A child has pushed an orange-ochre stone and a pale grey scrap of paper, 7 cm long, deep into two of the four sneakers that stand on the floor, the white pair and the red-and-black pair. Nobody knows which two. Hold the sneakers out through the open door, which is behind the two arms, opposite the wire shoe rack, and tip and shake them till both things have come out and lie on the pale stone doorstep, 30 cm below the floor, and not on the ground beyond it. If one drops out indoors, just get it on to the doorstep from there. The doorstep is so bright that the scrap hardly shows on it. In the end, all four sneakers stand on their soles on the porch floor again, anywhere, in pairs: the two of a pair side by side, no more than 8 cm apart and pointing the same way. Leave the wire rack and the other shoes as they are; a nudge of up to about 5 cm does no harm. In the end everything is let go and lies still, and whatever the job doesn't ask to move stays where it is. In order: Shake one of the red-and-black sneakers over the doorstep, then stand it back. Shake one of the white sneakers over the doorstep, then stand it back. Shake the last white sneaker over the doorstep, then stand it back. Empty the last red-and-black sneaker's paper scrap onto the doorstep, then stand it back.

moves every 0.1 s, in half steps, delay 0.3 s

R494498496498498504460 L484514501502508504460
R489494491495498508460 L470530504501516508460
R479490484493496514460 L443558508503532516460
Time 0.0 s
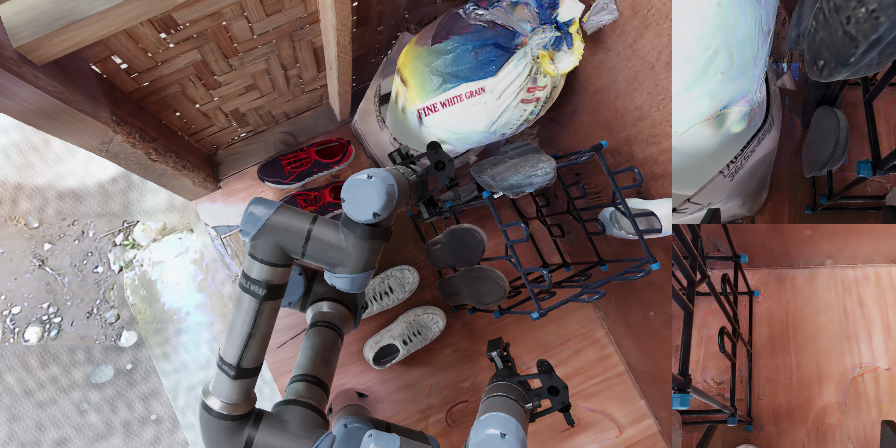C586 R591741198543589517542498409087 L547736290544587522544500410087

R470486478491494519490 L421582510505544520490
R464486473488494523467 L405602513504556524468
R458486469486492525482 L395616515502566524483
R456488469484492527493 L395626517500574522500
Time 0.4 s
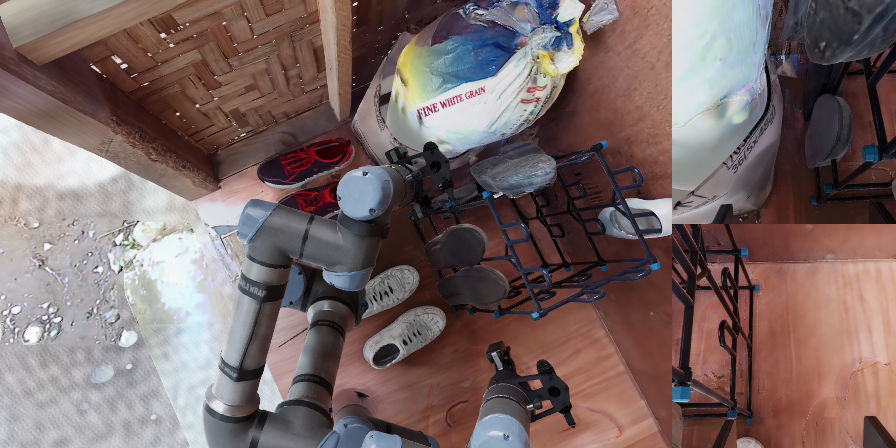C586 R589740197539591516543498410058 L542740291542589519536503407060

R454490469484492529493 L394632519497582520500
R452494468484492531500 L402638521495588514500
R452498468482492531500 L408642523493594510500
R452502468482492533500 L418646526492600501500
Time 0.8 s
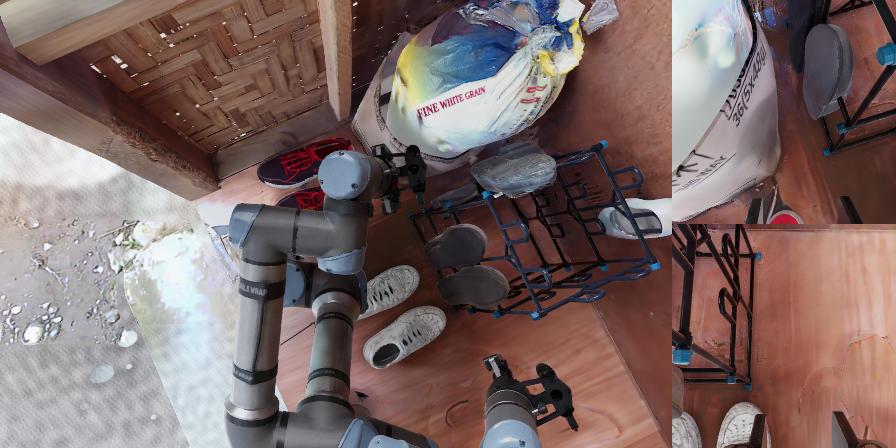C586 R584739193529595512546497411039 L530754293537593509508507401043

R452504470482492533500 L426648527492602493500
R454506471482492533500 L436650529493604483500
R454508473484492533500 L444650530496606478500
R456510473484492533500 L454650533498606470500
